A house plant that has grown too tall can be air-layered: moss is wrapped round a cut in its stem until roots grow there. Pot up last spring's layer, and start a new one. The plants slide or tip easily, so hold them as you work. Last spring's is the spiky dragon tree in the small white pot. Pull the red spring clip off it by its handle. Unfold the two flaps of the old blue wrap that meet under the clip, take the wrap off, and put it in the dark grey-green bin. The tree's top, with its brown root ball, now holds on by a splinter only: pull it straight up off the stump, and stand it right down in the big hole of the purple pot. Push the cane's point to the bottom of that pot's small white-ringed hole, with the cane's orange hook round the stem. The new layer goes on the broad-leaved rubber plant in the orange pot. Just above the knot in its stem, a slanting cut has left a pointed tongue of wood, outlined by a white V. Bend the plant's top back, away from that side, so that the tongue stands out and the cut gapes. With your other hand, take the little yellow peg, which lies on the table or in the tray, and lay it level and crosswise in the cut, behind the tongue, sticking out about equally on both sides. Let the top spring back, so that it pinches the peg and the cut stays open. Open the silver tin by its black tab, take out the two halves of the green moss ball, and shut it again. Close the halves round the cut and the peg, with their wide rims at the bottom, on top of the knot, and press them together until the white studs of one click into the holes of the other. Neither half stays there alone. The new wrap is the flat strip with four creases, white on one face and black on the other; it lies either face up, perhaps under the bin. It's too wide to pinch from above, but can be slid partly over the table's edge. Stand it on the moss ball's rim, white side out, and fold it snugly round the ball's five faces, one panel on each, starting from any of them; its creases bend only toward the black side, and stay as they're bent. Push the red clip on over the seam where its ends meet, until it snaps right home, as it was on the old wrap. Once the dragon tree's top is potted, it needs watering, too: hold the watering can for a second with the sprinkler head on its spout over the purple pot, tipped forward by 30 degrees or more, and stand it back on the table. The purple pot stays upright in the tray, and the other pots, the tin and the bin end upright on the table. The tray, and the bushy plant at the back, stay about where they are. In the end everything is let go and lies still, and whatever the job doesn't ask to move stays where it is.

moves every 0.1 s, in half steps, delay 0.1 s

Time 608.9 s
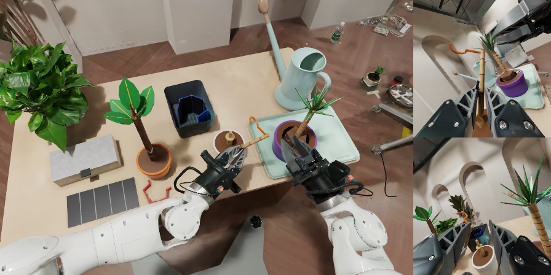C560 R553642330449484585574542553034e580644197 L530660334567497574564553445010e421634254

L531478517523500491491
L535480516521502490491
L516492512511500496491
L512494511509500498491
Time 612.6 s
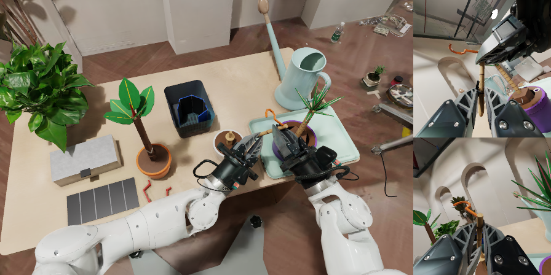C560 R547640339447482583572542555009e580649206 L540652340566471570569559459010e435638259

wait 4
L500500500500500500519
L500500500500500500519
L500500500500500500515
hold
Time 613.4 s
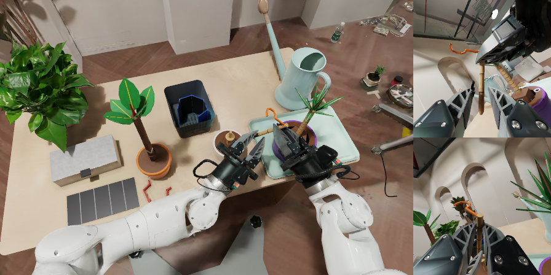C560 R548640339447482583572542555009e580649206 L540652340566471570570559459027e435638259

hold
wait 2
R516510481499504496491 L478510481498500498500
R532520464495508493491 L457518464498498498500
R543526454492510490491 L442530455496496499500
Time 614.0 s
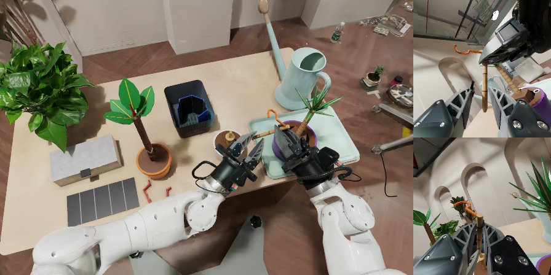C560 R551642336449484584574541553009e580647203 L536653336565471570570558459027e432639257

R525518469495506493491 L464518470
R522518482494510490491 L457516482491492496500
R525520489490516488491 L441516487487486493500
R531524488489518485491 L425524486483482492500
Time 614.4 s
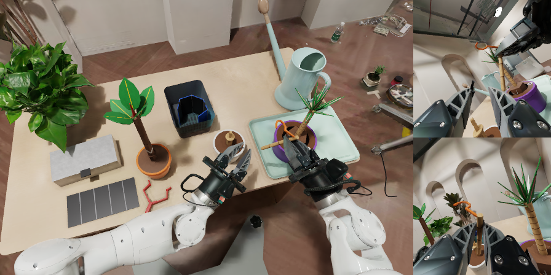C560 R556646332455491589581538545009e579643197 L527657331560473575574554460027e426639251

R519514490494510490491 L453512492491488496500
R518514492492512490491 L453512492491488496500
R526520491491516486491 L439514491487484493500
R529522490489518485491 L425524488483482492500
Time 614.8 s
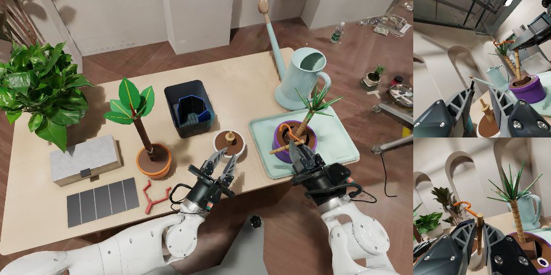C560 R561649331464500593588533534009e577641193 L516660329551478583580547463027e420639245

R518514492492510492491 L455512492489488494500
R518510494493510492491 L452510494491488494494
R529514496491516486491 L439514491487484493494
R534518495489518483491 L425522488483482492500
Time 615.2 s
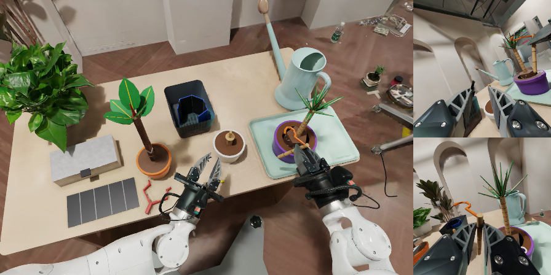C560 R566653330474509596593527523009e576640190 L505664327542483589586540467022e415638240

R520508494494510490491 L455512492489490494500
R523508497493512492491 L453510492491488494500
R537510500490516488491 L439514491487484493500
R541508501489518485491 L425522488483482492500
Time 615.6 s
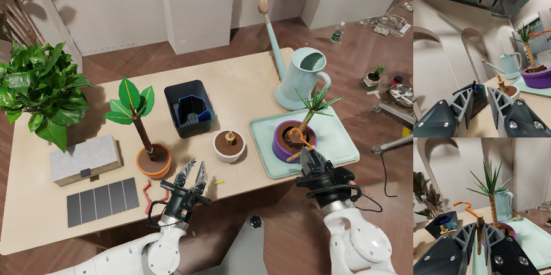C560 R572655330484516597597520512009e574639189 L494667325533490594590532472022e411636235

R524502501494510490491 L452512494491488496500
R527496508496510491491 L453512492491488496488
R543498511490516488491 L439516489487484493488
R550492515491518486491 L425520488485482493493
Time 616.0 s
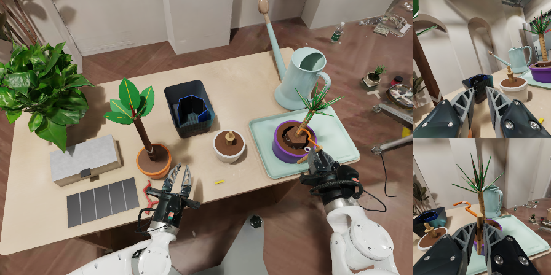C560 R580657330496524597599513501009e574640190 L482670323523497597594526479011e407634230

R530490513496510491491 L455510492491490494500
R531490517496510491491 L452510494491488494500
R546492522492514488491 L439516491485484493500
R555488528493516486491 L425520488483482492500
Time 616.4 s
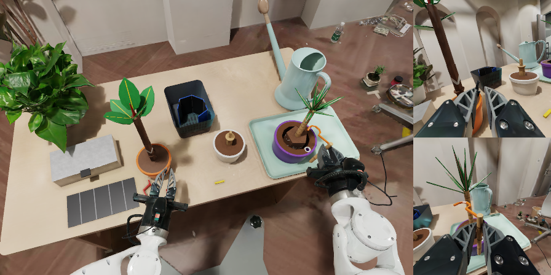C560 R588656333506530595599506492009e575643194 L472674321513505599597520486010e404631226

R535492520496510491491 L452508494491488496500
R521494525501504496491 L452510494491488496500
R523502534 L438516493487484493500
R528502541498502498491 L424520492485482493500
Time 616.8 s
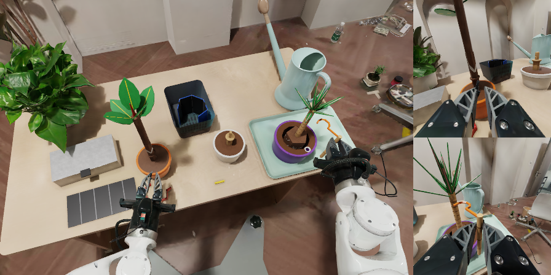C560 R594656339512531594599501487009e578647201 L460677320504514599599514494010e401627223

R516500528 L454510496493490496500
R508498528 L454510496491490496500
R503502533 L440518493487484493500
R501502541 L424518494485482493500
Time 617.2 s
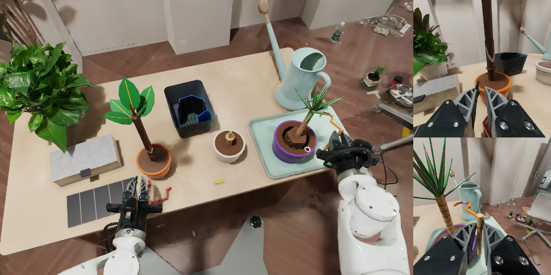C560 R596657345513532594599501486009e580649207 L449681318495522597600510503010e398623220

R500500527 L454510496491490496500
R491500523 L451508500493490496500
R481502522 L441516499487486493500
R474500527 L422518499485482495500
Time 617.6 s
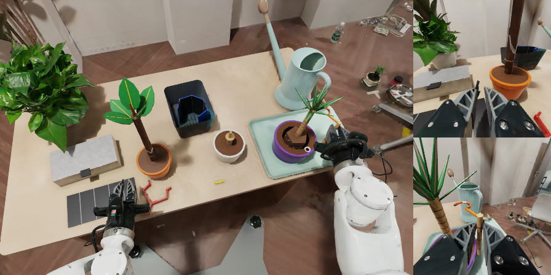C560 R595657350513532594599501486009e580651213 L438685317488532594599505511010e396619218

R484500517 L451506502493488496500
R484500507 L451508502493488496500
R482502500 L439518499487486493500
R474502498 L422518501485482495500
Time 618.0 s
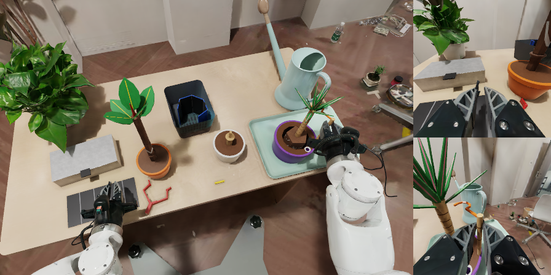C560 R591658352513532594599500486009e579653215 L428689316481541589598502520010e394615216

R482498498 L448508503490488498500
R489498494 L456504505492490498490
R492498488 L453510500491490496490
R491502486 L449508501493490496500
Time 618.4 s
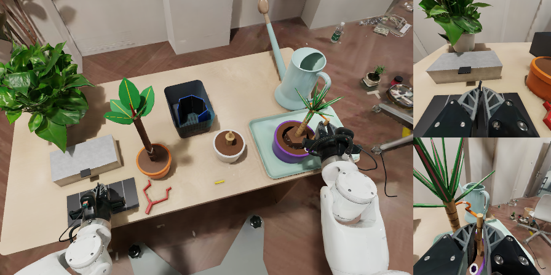C560 R588657351513531594599501486009e578653215 L418692316475549584596501529000e393612216

R492502488 L457508501495492497500
R494502490 L465504503494492499500
R496502491 L471502502496494499500
R497502493 L479500504498496500500
